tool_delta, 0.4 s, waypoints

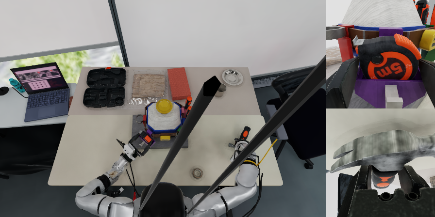R 417 945 333, 34 76 56, -86 1 52, 31. L -85 843 311, 66 -16 73, 74 1 -67, 63. Camera 981, 0 87 49, 100 0 0

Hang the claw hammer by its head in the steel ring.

R505507490497504499469 L500500501499501500519
